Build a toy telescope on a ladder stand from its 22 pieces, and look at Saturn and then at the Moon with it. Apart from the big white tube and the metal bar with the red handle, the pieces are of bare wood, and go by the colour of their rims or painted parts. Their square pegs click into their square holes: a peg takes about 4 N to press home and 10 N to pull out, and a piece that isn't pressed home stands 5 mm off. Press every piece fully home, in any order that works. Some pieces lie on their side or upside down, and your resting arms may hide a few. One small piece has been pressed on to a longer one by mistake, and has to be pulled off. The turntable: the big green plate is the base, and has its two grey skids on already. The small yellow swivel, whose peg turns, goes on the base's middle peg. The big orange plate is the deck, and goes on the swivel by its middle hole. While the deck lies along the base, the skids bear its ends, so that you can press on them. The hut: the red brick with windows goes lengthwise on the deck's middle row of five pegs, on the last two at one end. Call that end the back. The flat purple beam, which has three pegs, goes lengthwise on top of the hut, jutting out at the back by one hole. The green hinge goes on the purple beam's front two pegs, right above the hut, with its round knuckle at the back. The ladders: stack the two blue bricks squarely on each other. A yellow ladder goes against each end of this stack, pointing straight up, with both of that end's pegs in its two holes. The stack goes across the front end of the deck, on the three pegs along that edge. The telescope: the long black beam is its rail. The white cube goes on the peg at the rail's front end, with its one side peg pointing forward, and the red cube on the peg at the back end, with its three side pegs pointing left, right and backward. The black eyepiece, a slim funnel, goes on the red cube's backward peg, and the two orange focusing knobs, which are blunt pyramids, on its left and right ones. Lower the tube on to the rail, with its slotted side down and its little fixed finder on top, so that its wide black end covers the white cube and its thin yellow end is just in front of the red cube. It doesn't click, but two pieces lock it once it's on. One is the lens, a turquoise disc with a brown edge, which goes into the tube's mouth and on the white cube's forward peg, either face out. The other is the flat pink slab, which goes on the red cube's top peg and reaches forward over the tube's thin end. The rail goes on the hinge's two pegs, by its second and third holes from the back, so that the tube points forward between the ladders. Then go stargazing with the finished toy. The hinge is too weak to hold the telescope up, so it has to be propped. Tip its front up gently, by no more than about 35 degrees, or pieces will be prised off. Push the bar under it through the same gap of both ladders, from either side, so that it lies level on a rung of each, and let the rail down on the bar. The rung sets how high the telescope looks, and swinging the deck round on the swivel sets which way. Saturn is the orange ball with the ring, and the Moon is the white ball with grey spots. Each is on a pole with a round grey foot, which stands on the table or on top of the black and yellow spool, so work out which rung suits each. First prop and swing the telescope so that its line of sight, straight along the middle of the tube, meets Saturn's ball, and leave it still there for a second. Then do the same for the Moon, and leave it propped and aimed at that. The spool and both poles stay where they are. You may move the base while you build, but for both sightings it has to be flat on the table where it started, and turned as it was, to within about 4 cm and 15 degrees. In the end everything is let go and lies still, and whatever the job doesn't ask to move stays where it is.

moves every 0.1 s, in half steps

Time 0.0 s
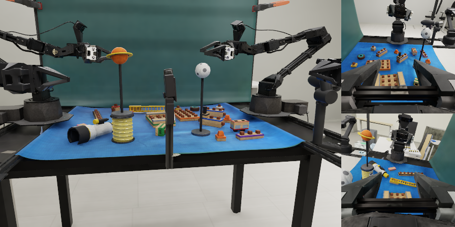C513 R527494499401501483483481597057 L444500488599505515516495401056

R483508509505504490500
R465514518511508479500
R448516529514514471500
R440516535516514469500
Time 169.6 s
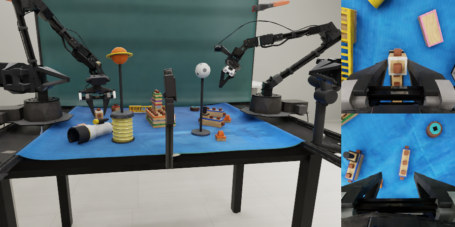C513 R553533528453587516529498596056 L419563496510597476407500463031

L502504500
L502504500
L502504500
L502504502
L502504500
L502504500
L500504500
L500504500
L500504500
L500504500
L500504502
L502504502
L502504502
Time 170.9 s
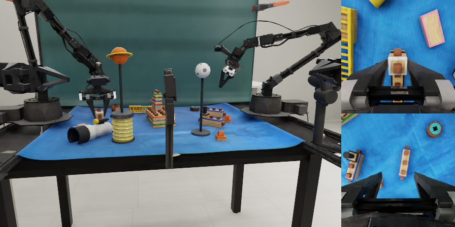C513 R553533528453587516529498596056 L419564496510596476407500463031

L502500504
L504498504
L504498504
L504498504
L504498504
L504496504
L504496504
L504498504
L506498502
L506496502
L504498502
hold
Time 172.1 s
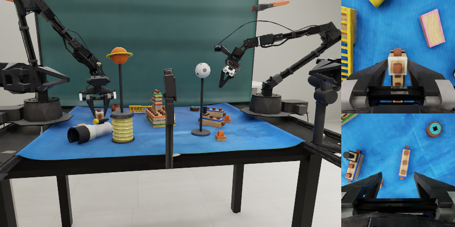C513 R553533528453587516529498596056 L419564496510597476407500463031

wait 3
L500504500
L500510500
L498514498
L496516496
L494518494
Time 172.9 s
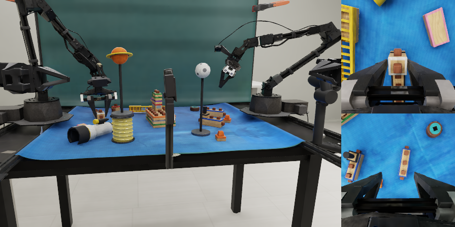C513 R553533528453587516529498596056 L420565497511597477407502463031

L492520494
L490516493
L490512493
L490510493
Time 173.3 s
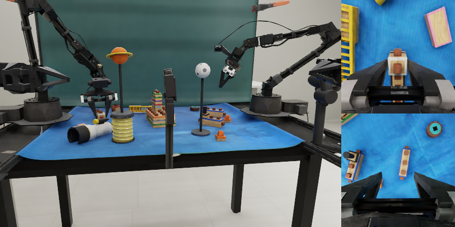C513 R553533528453587516529498596056 L420566497511597477407502463031

L490510493
L488512493
L488512493
L488504493
L488496491
L490498491
L492498496
L492500496
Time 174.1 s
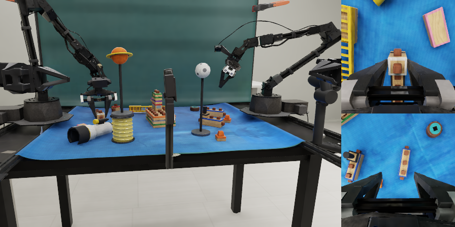C513 R553533528453587516529498596056 L420565497511597476407501463031

L492500496
L492500496
L494500496
L494500496
L494502496
L496502498
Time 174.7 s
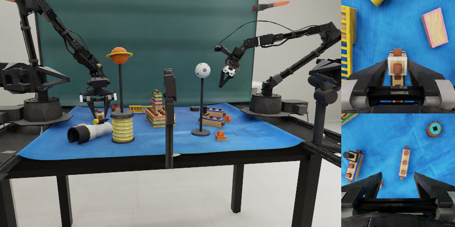C513 R553533528453587516529498596056 L419565496510597476407501463031

hold
hold
hold
L500500500500500500514
L500500500500500500513
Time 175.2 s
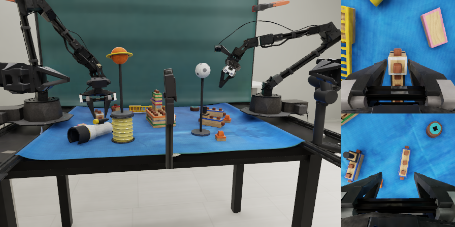C513 R553533528453587516529498596056 L419566496510597476407501463037

L500500500500500500509
hold
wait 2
L500480506
L499462510
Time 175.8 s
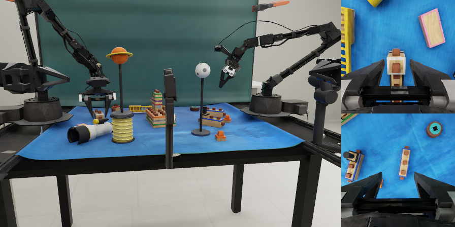C513 R553533528453587516529498596056 L418564496509596475407500463042

L499448518
L501442524
L513452549504488500514
L522464569508478504514
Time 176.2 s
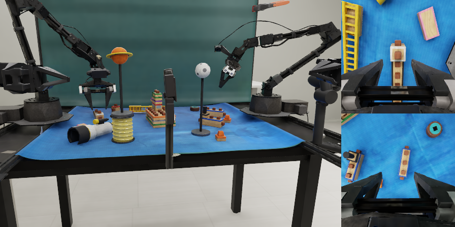C513 R553533528453587516529498596056 L419556500509597476408499460051

L523478561506482502508
L520488565506480504500
L522492577508476506500
L523492585508474506500
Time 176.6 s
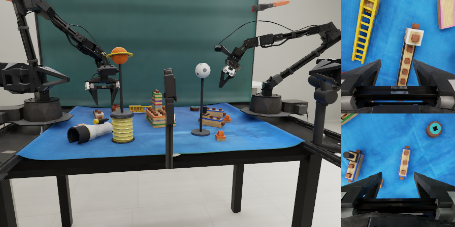C513 R553533528453587516529498596056 L422554511509598481415498448055

L521492587508474506500
L517492591508474506500
L515494591510474507500
L511496593510474505500
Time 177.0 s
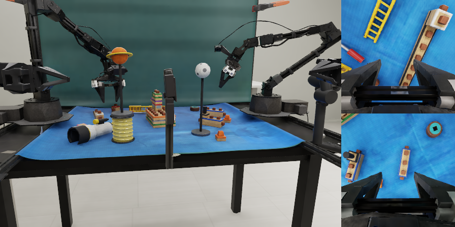C513 R553533528453587516529498596056 L424553526507599487424497435055

L507496593510472505500
L505496592510472505500
L501498592510474507500
L499500588510476505500
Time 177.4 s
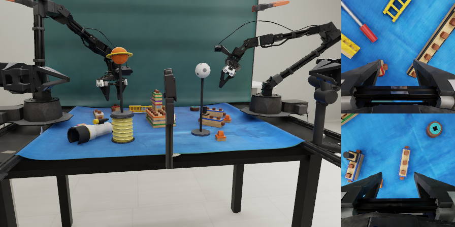C513 R553533528453587516529498596056 L425553540504600492436497423055

L498500580508478504500
L498498566508482502500
L497502554508486502500
L497504546508488500500
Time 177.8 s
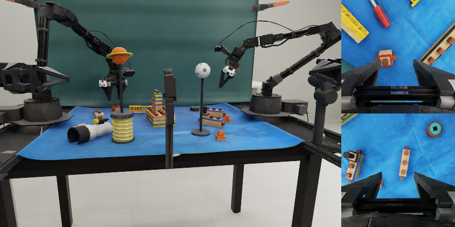C513 R553533528453587516529498596056 L424555549502600495445497417055

L498504540506490500500
L500504538506492500500
L500504534504494500500
L502500532506494498500
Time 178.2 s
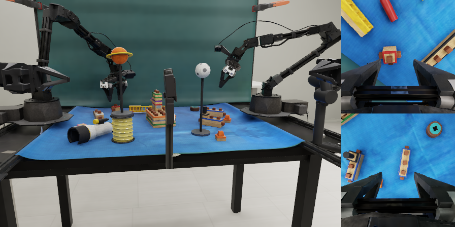C513 R553533528453587516529498596056 L423556552501600496448497415055

L500500530506494498500
L500498530506492498500
L501500526504494498500
L503496524504496498500
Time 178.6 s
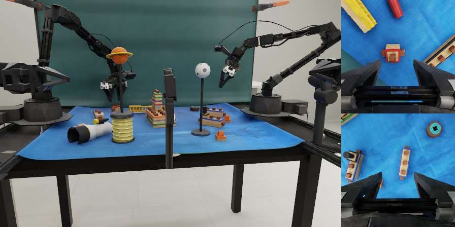C513 R553533528453587516529498596056 L422558555501600497451498413055

L503494520
L503492516
L503492514
L503492514
L503492516
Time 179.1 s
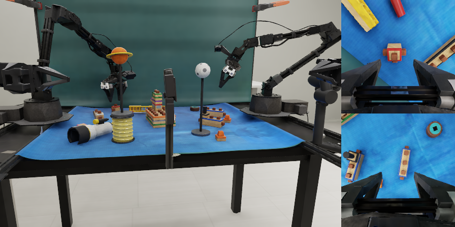C513 R553533528453587516529498596056 L423557556501600498451499413055

L501494512
L502498506
hold
hold
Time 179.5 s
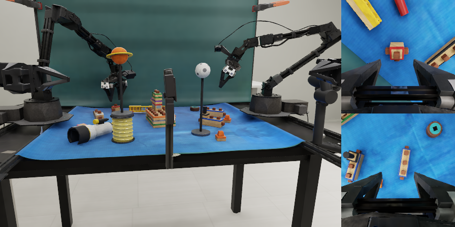C513 R553533528453587516529498596056 L423557557501600499451500413055

hold
L500514502
L498524502
L498522500
L494522498
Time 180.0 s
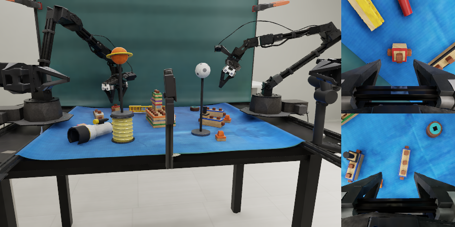C513 R553533528453587516529498596056 L423559558502600500452501412055

L494524494500502502500
L492526494
L492522494
L492520492
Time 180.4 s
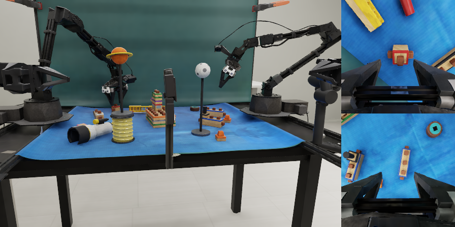C513 R553533528453587516529498596056 L423562559502600501451502413055

L493522490
L495522490
L494518492
L494512492
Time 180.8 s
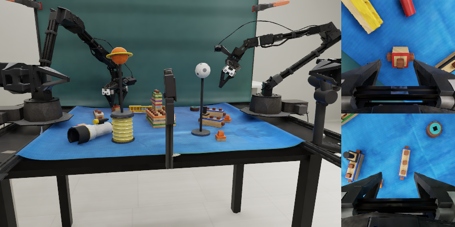C513 R553533528453587516529498596056 L423565559502600501451502413055

L495510490
L495506490
L495506490
L494504492
L494506492
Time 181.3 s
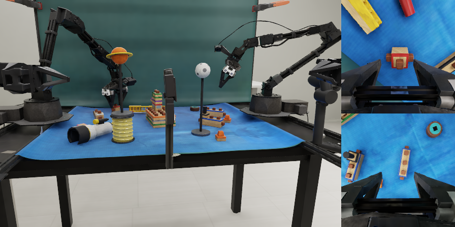C513 R553533528453587516529498596056 L423565558502600501451501413055

L494504494
L496504496
hold
hold
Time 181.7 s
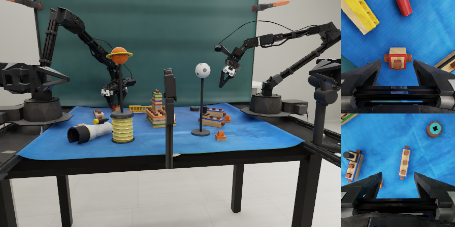C513 R553533528453587516529498596056 L422566558501600500451500413055

hold
L500504498
L500508498
L502514498
L500516500
L500514500
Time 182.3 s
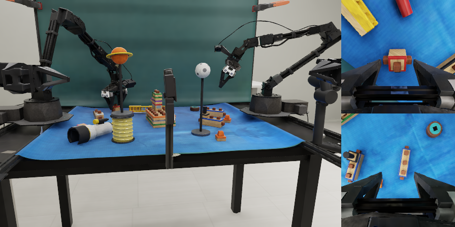C513 R553533528453587516529498596056 L422568557501600500451500413055

L500514500
L500514500
L500516498
L500508500
